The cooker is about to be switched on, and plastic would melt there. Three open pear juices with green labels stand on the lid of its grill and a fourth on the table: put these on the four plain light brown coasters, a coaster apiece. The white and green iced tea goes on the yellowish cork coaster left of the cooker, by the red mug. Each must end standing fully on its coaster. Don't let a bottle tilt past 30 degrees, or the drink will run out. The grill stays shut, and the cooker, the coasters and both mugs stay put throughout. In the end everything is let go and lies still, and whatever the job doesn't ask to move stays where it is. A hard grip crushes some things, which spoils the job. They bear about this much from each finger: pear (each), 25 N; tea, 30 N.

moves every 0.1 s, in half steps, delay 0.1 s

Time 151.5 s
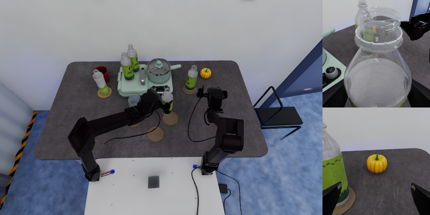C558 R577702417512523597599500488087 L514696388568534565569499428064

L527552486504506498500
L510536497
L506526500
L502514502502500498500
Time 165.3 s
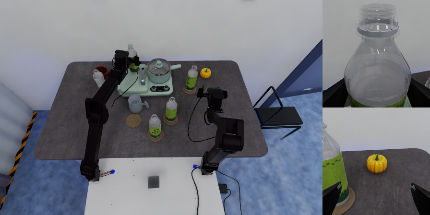C558 R577702417512523597599500488087 L455688471522524595597498478065

L502498500500500500494
L502498500502500500494
L502498500502500500505
hold
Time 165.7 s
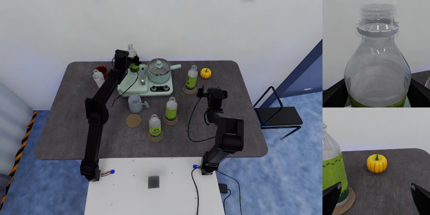C558 R577702417512523597599500488087 L455688471522524595598498478064

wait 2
L500486498
L500474496500502500500
L494456473502504500500
L488440451506506500500
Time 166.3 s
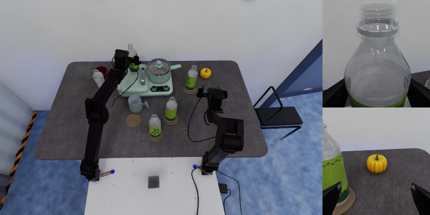C558 R577702417512523597599500488087 L455687470522525594598499478064

L482440414508508499500
L478444388510510499500
L488460369508512499500
L496470363506512500500
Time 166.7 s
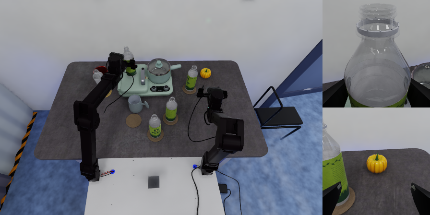C558 R577702417512523597599500488087 L451681452525524594597498474064

L503478360504512500500
L509482358504512500500
L507484358504512500500
L505488358502512500500
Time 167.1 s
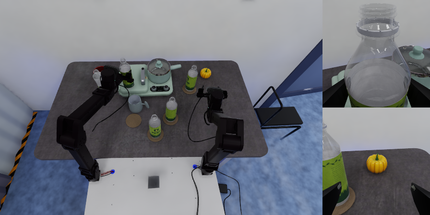C558 R577702417512523597599500488087 L451679425530525592595499469064

L503490358504512500500
L505494358504512500500
L510508368504510500500
L511518377504510500500
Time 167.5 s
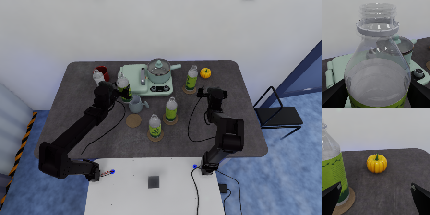C558 R577702417512523597599500488087 L452679398537523590593499462064

L517538409506510498500
L521550437508508497500
L524570472508508497500
L527580490508506497500
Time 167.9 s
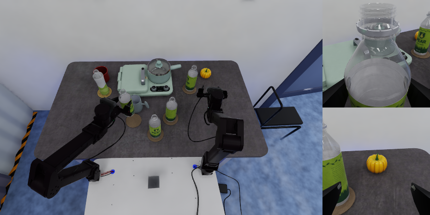C558 R577702417512523597599500488087 L455689382542523588590500456064

L520570500506504496500
L512554499504502498500
L504528502506502496500
L502522500504502498500
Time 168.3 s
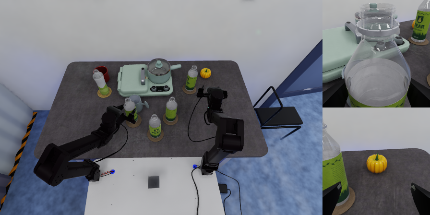C558 R577702417512523597599500488087 L458706381544524587589500455064

L502510500
L502504500
L502498498502502498524
L500498498500502500524
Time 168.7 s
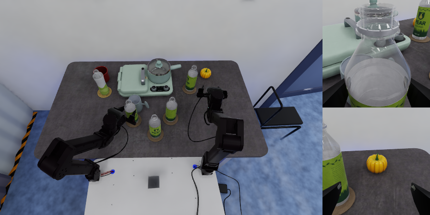C558 R577702417512523597599500488087 L458709381544523587589500455068

L500498496500502500516
hold
hold
hold
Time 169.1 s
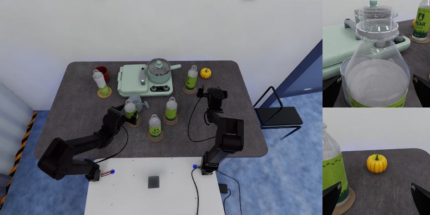C558 R577702417512523597599500488087 L458709381544522587589500454087

hold
hold
hold
hold
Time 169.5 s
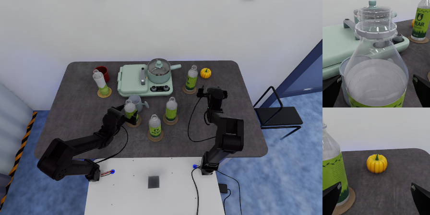C558 R577702417512523597599500488087 L459709381545523586589500454087

hold
L493506487498500502500
L486510475496500504500
L472506446494500504500
L460500425494500504500
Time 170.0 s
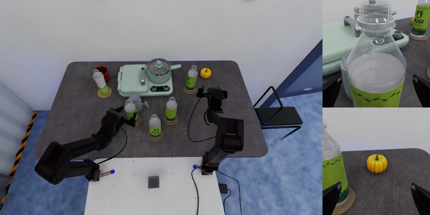C558 R577702417512523597599500488087 L457709377545524586589501454087

L460486425
L465478435496500502500
L477476458500500498500
L486480475502500498500
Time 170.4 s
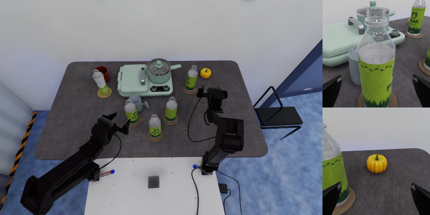C558 R577702417512523597599500488087 L450704365545523586589500454087

L495490490
L498494496
hold
L500494500
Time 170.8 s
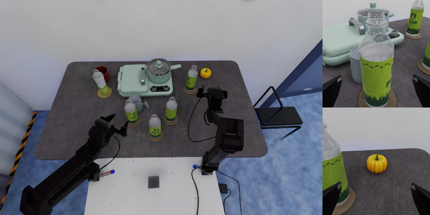C558 R577702417512523597599500488087 L448703362545523586589500454087

L500494500
L500494500
L500494500
L502496500
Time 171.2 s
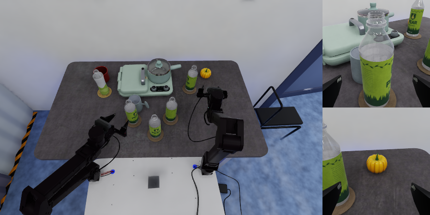C558 R577702417512523597599500488087 L448703362545523586589500454087

hold
hold
hold
hold
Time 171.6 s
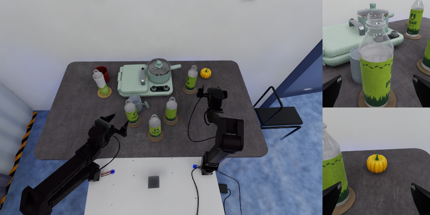C558 R577702417512523597599500488087 L449703362545523586589500454087

hold
hold
hold
hold
